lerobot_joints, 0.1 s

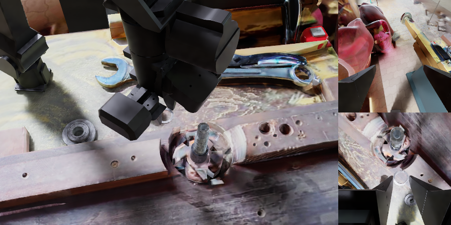R joints -27 98 90 -75 0 5, 300 -384 158, 11 -6 -99, -53 -85 -1, 27. L joints -1 70 74 -44 -1 0, 355 227 270, 76 0 -65, 0 -100 0, 86. Camera 327 -672 614, -3 53 -85, 100 8 1
{"right_j1.pos": -26.9, "right_j2.pos": 98.0, "right_j3.pos": 90.2, "right_j4.pos": -74.9, "right_j5.pos": 0.4, "right_j6.pos": 5.0, "right_grip.pos": 31, "left_j1.pos": -1.1, "left_j2.pos": 70.3, "left_j3.pos": 73.8, "left_j4.pos": -43.8, "left_j5.pos": -0.8, "left_j6.pos": -0.4, "left_grip.pos": 100}

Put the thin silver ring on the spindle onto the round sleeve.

{"right_j1.pos": -26.6, "right_j2.pos": 108.4, "right_j3.pos": 109.5, "right_j4.pos": -83.0, "right_j5.pos": 0.2, "right_j6.pos": 1.7, "right_grip.pos": 25, "left_j1.pos": -1.1, "left_j2.pos": 70.3, "left_j3.pos": 73.8, "left_j4.pos": -43.8, "left_j5.pos": -0.8, "left_j6.pos": -0.4, "left_grip.pos": 100}
